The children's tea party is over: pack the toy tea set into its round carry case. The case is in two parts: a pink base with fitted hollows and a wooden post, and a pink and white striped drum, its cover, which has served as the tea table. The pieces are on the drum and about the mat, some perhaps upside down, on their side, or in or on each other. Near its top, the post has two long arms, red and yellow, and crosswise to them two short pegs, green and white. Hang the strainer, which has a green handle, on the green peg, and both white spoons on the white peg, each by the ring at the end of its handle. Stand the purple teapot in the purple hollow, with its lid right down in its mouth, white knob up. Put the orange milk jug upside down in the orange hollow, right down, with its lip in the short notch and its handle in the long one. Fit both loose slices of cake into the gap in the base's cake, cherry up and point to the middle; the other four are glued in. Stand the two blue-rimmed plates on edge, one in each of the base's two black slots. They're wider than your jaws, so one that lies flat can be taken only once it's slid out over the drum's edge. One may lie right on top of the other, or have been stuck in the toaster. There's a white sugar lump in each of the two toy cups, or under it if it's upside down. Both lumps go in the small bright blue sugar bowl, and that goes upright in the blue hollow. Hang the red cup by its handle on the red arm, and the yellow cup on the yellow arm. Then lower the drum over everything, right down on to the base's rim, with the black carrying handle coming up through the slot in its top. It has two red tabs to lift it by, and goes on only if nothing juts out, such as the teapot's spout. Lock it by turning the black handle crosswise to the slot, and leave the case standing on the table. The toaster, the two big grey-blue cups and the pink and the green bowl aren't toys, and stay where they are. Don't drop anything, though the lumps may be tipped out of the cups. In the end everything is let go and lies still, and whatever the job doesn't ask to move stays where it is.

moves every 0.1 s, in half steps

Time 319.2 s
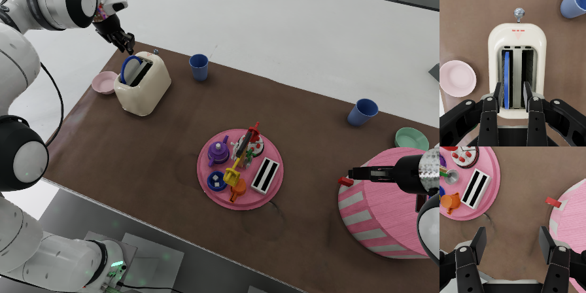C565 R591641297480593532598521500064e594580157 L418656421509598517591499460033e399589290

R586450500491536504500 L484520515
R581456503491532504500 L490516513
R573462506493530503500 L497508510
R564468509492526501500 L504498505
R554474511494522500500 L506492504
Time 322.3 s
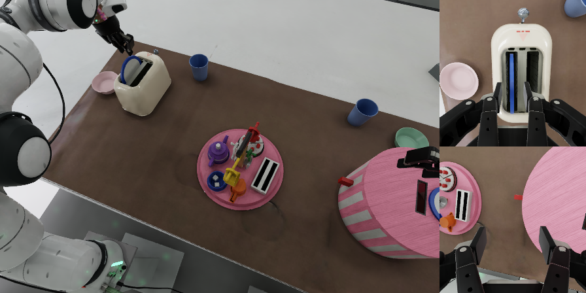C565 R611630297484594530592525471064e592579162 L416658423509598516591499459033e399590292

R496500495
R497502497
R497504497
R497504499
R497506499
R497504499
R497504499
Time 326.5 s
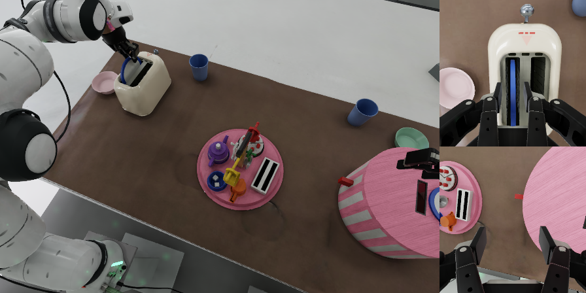C565 R611630296484594530592525471064e592579161 L417668425509598516591499459033e400591295

hold
L499500498500500500468
L500500500500500500468
L500500500500500500469
L500500500500500500485
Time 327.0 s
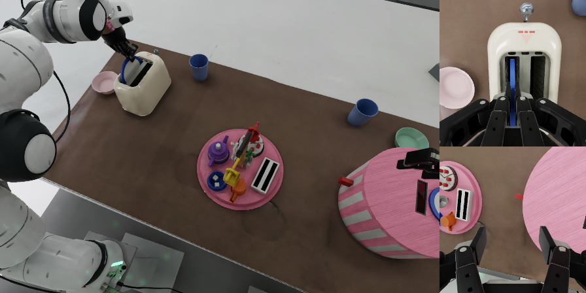C565 R611630296484594530592525471064e592579161 L417669424509598516591499459007e400591294

L500500500500500500493
L500500500500500500493
L500500500500500500493
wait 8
L500490500
L500480500
L498452501
L498428501
L498406501
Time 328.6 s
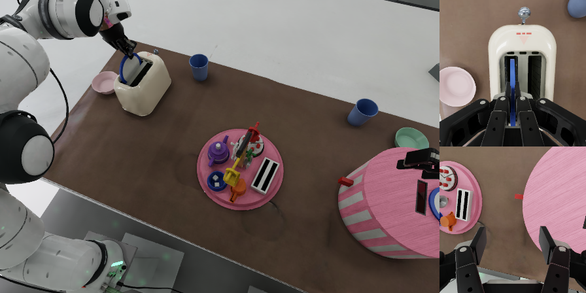C565 R611630296484594530592525471064e592579161 L417663424509598517591499458007e399590293

L497394503
L495392504
L494396507
L495392509
L498386507495498504493
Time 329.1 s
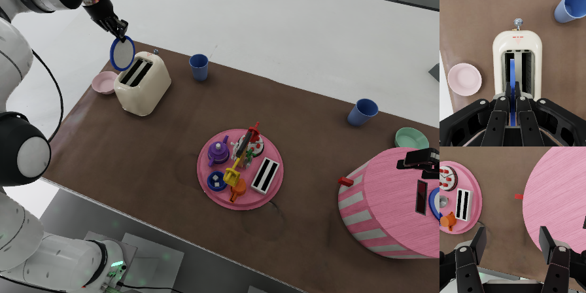C565 R611630296484594530592525471064e592579161 L417642422510598517590498457007e399590292

L520414492495498504493
L543448479494496507493
L558482473494496507493
L566500459495496509493
L564500449495494510493
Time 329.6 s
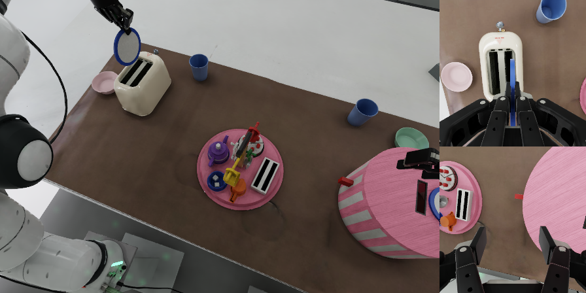C565 R611630296484594530592525471064e592579161 L428633417512598514589495455007e400589291

L559500436494494513493
L534500446496494512493
L532500444496494512493
L534502444496494512493
L542502438497494514493
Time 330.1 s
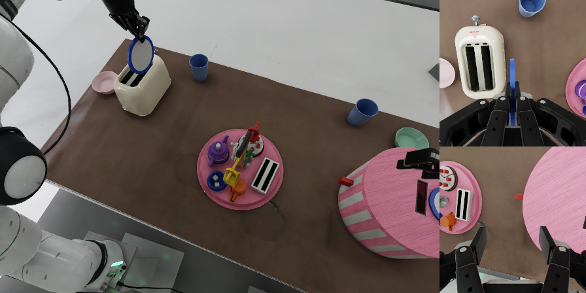C565 R611630296484594530592525471064e592579161 L441633407512599511589495454007e402587286

L531502449499494513493
L533502448499494513493
L535502447499494513493
L544502442499494513493
L532502455499494513493
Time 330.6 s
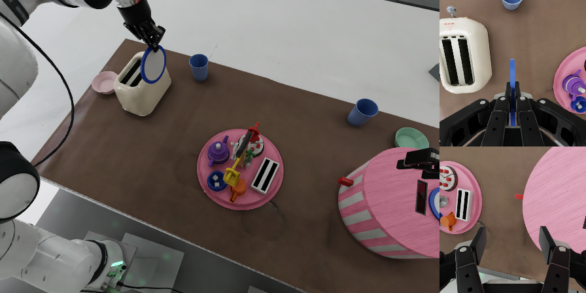C565 R611630296484594530592525471064e592579161 L453633397511599509589495454007e403585280

L533500453499494513493
L534500450499494513493
L543500445499494513493
L531500458501494513493
L532498455501494513493
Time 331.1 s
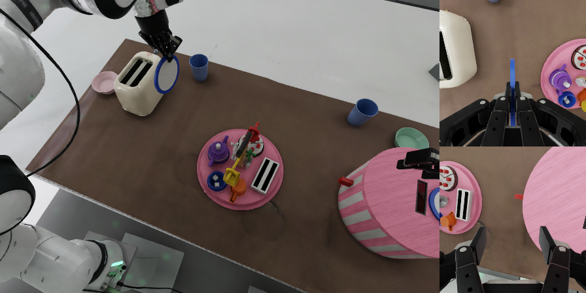C565 R611630296484594530592525471064e592579161 L464633387510599507588495453007e404584277

L534498454501494513493
L541498447499494513493
L530498460501494513493
L533498459501494513493
L537498457501494513493
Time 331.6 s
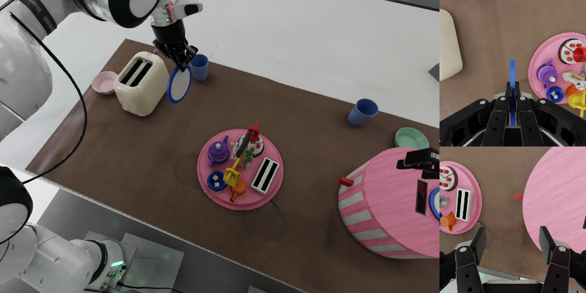C565 R611630296484594530592525471064e592579161 L475633377509600504588494453007e406583274

L545500450501494513493
L531498464503494512493
L533498463503494514493
L534498461503494514493
L544496455503494512493
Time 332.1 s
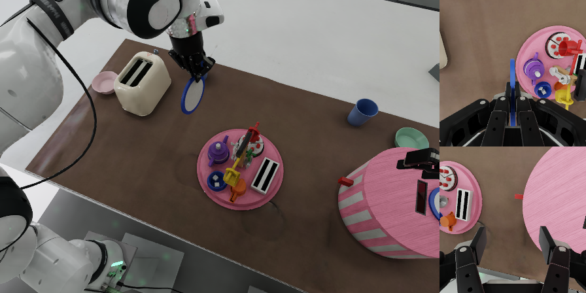C565 R611630296484594530592525471064e592579161 L486633367507600502588495452007e408583273

L534496465503494512493
L536494466503494512493
L539494468503494512493
L550494463503494512493
L540492476504494511493
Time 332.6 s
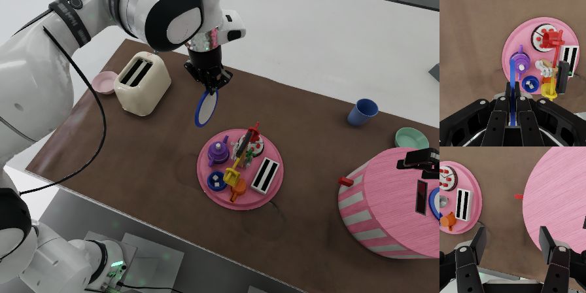C565 R611630296484594530592525471064e592579161 L496633356506600500587495452007e410583272

L544494476504494511493
L551496478503494512493
L562496471503494512493
L551498487502494510493
L557500486502494510493
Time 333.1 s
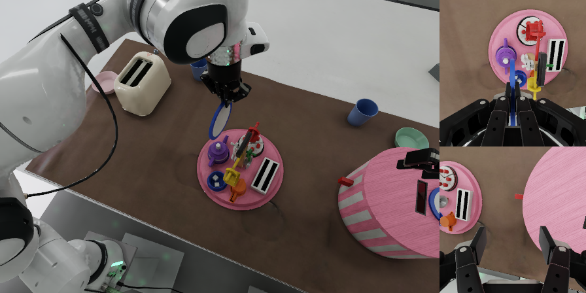C565 R611630296484594530592525471064e592579161 L506633345504600499587496451007e412584271

L559500485502492510493
L568500477502492510493
L555498487502494510493
L559500485502494510493
L562498484502494510493
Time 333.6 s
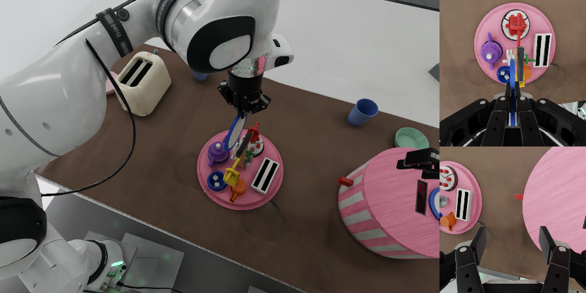C565 R611630296484594530592525471064e592579161 L517633336503600496587495451007e417586273

L570500477504494509493
L559500487504494509493
L562510488504494509493
L565518490504492509493
L564522492504492509493
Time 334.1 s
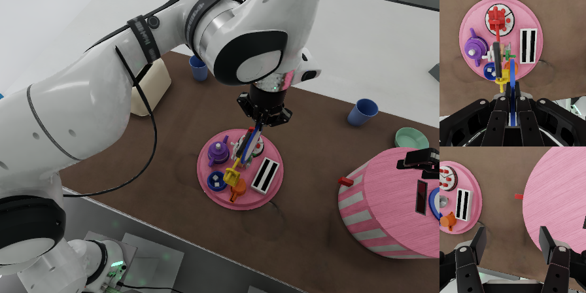C565 R611630296484594530592525471064e592579161 L528634327501600494586496450007e424589276

L565544500502494510493
L562560510502494510493
L552562518501494508493
L546574529503492507493
L541580538505492507493
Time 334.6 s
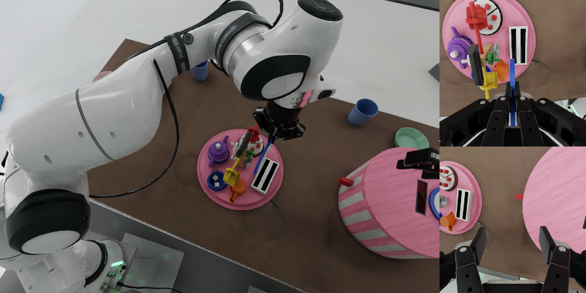C565 R611630296484594530592525471064e592579161 L536644324499600491586497449007e431594280

L538588541505492507493
L530570538507494506493
L524576534507494506493
L520582533509494505493
L516584530509494505493
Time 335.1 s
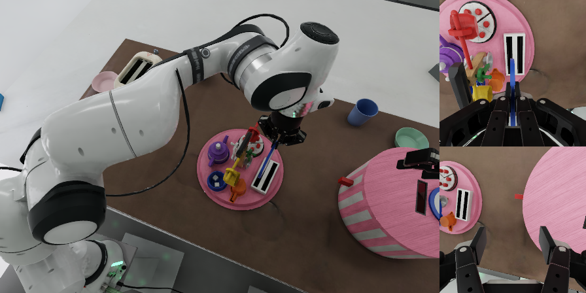C565 R611630296484594530592525471064e592579161 L541658326498599489586496449007e435598283

L509584529509494505493
L503576529509494505493
L499566530509494505493
L495556532510494505493
L495546532510494505493
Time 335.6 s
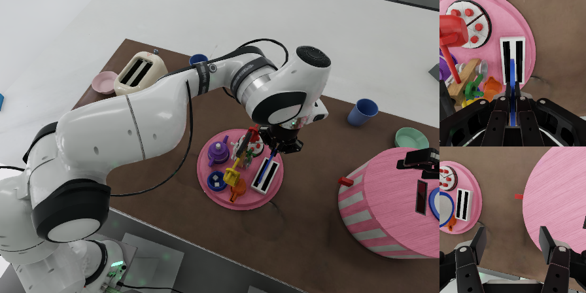C565 R611630296484594530592525471064e592579161 L543669325498599488586496449007e435599283

L495532532510494505493
L495526532509494505493
L495524532509494505493
L495526532510494505493
L498530533510494505493
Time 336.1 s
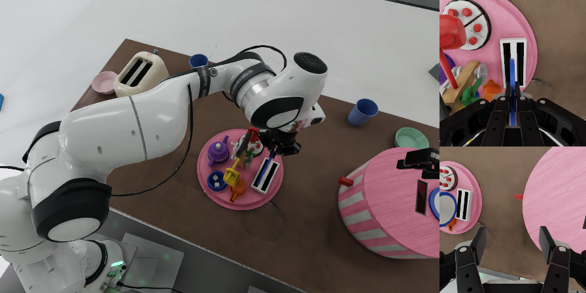C565 R611630296484594530592525471064e592579161 L543673326498599488586496449007e435599284

L497532531510494505493
L497528531509494505493
L497522531509494505493
L498516533509494505493
L500512532510494505493
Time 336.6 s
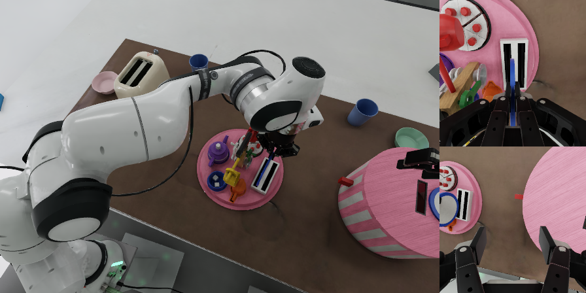C565 R611630296484594530592525471064e592579161 L542675325497599488586496449007e435599284

L500512532510494505493
L500512532510494505493
L501512525508494503493
L504508516
L506504509
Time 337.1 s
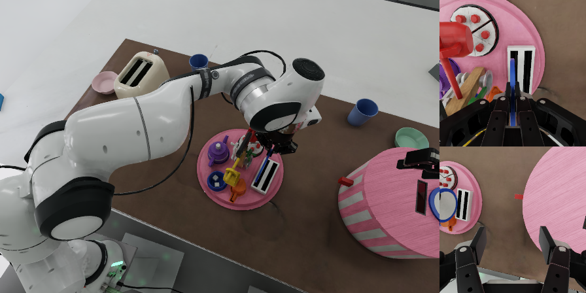C565 R611630296484594530592525471064e592579161 L541677329496600492588500452007e436599284

L506498504
L507496502
L504496500
L501498497
hold
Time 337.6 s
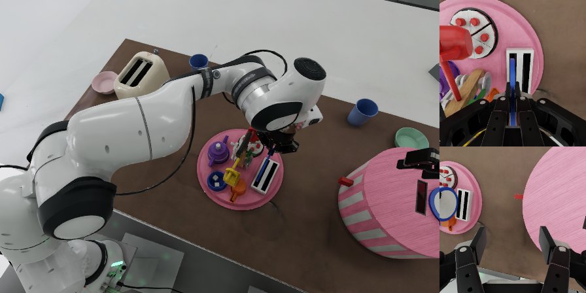C565 R611630296484594530592525471064e592579161 L543677330496600493588500452007e436600284

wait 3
L497502499
L499506498
L501510497
L501512497
L501510497
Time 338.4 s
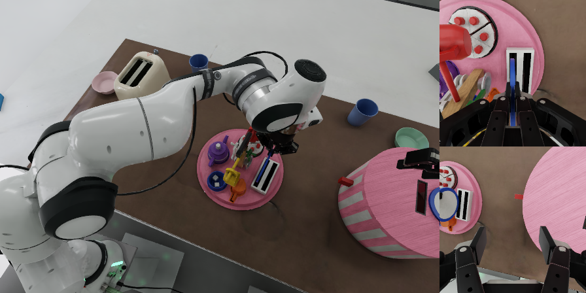C565 R611630296484594530592525471064e592579161 L542678329496600493588500452007e437600285

L502506499
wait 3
L500502500
L500504500
L501508502
L501512502
L500518500
L500522500
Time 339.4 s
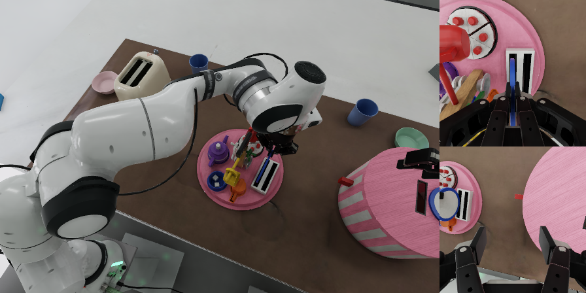C565 R611630296484594530592525471064e592579161 L543680329495600493588500452007e437601285

L499524498
L499524498
L497522499
L497522499
L497522499
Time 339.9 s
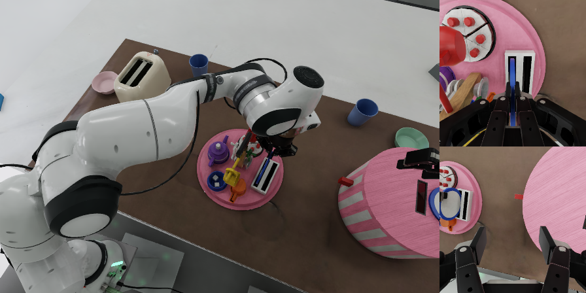C565 R611630296484594530592525471064e592579161 L543683329495600492588500452007e438601285

L497522499
L497522499
L497522499
L496522500
L496522500
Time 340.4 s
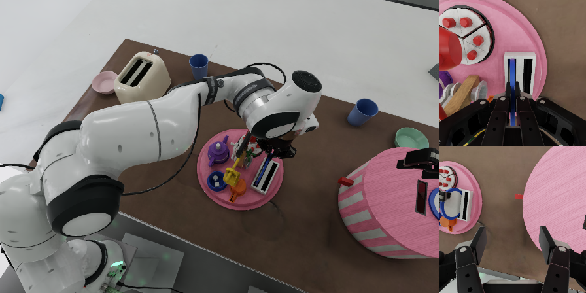C565 R611630296484594530592525471064e592579161 L543686329495600492588500452007e438602286

L496520500
L498518501
L498514501
L499512503
L499510503
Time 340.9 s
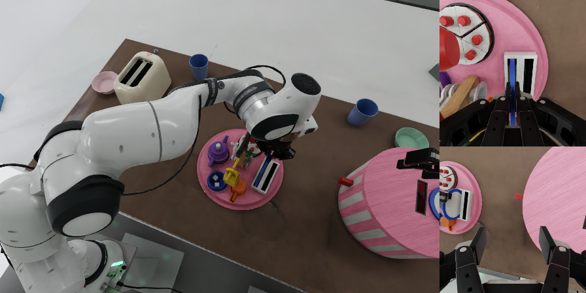C565 R611630296484594530592525471064e592579161 L543688329495600492588501452007e438602286

L499510503
L499508503
L499508503
L499508503
L499508503
L499508503501500497514
L499508503501500497514
L499508503501500497514
L494506500
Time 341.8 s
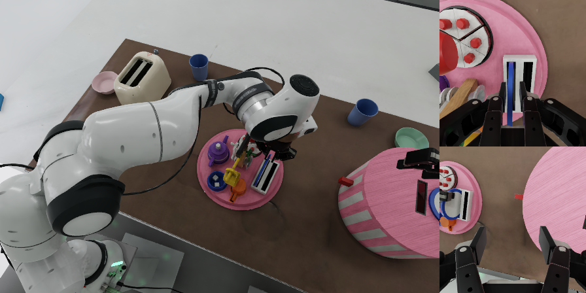C565 R611630296484594530592525471064e592579161 L543689330496600493588500452021e438602286

L493500498
L495494498
L495492498
L496492500
L495492498
L495492498
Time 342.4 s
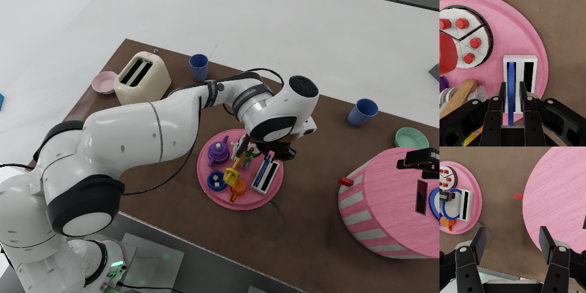C565 R611630296484594530592525471064e592579161 L543690330496600493588500452021e438601286

L495494498
R504502499498506501500 L496484500
R508504499498510501500 L496476500
R520512496494524502500 L495448498
R528518495493536503500 L495424498
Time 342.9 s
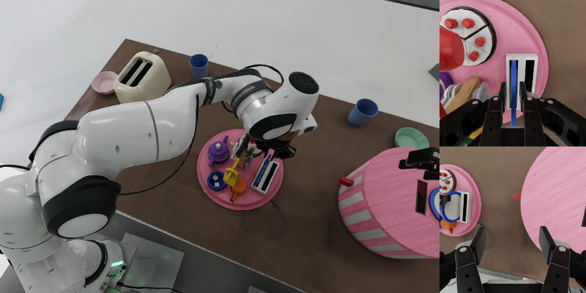C565 R613630296485594530590526465064e592579161 L542685330496600494588500452021e437600285

R522516496492530501500 L499434496
R522518496493530498500 L489430487497500497500
R524520495493532498500 L479432478498498494500
R528520493491536499500 L469426469498498494500
R531522492491536499500 L455422462497496493500
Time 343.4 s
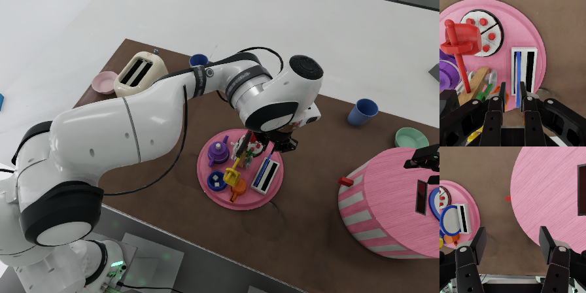C565 R617633295488595528581526447064e590579163 L539671330498600497588500453021e432595281

R531524492491536499500 L447420454497494493500
R531524492491536499500 L442420452496494491500
R523518493492528497500 L456446459495494493500
R523518493492528497500 L452452465494494491500
R525518492492532497500 L447454469494494491500
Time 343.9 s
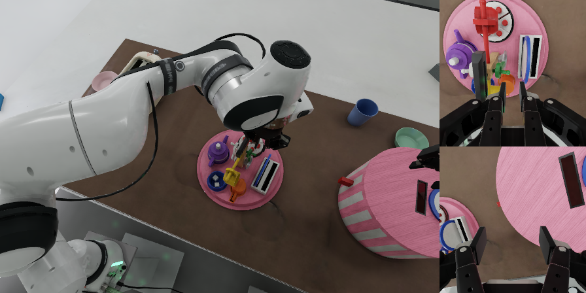C565 R622636295491596525569524431064e589578165 L530658325501600500589499455021e421587272

R527520492493534498500 L444454473494494490500
R529520493491536499516 L434454481496496489500
R531522492491538499516 L426456486497496486500
R531522492490536497515 L424460491499496486500
R531520492490536497500 L418468498499496486500
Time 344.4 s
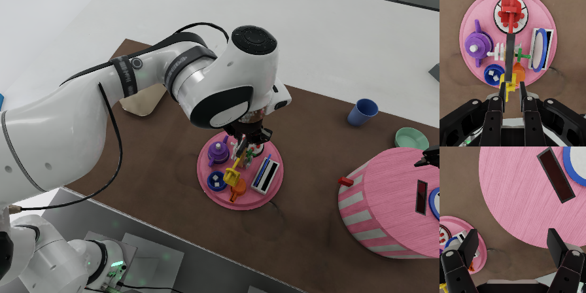C565 R627639293494597522551522417080e588578167 L516649325505600502591496459021e410582263

R529518493490536497500 L415474503499498486500
R529516493490536497500 L414478506499498486500
R524510495492526497500 L442486501497498486500
R524510495492526497500 L442486501497498486500
R526510494490530497500 L441486504499498486500
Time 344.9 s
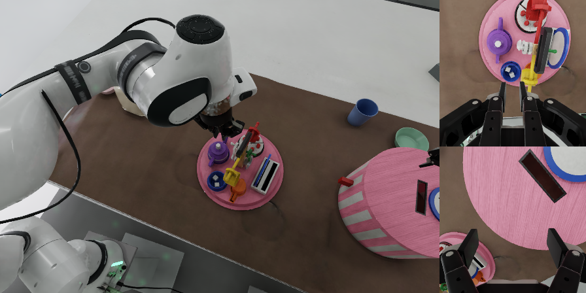C565 R631642293497598519535519408080e587578169 L500645329509600504592494462021e399579253

R529512493490534497500 L433482509499498486500
R523510493490526497500 L448484505499500486500
R524510495490526497500 L446480506499500486500
R526510494490528497500 L443480508500500485500
R529512493490532497500 L434478513500500483500
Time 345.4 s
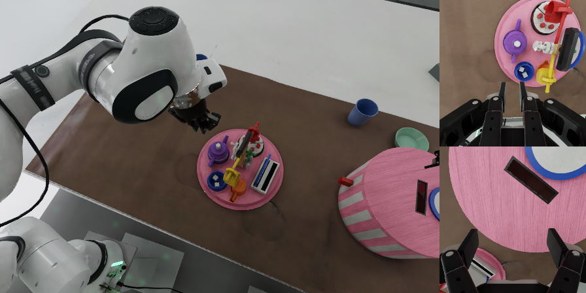C565 R635644292498599516518516403080e587577172 L486643333512599507593491464021e392579245

R524510495492526497500 L451482506499500486500
R525510492490526497500 L450480509499500486500
R525510492490530497500 L448478510500500485500
R529512493488534498500 L440476517500500483500
R526508494490526497500 L455480511500500483500
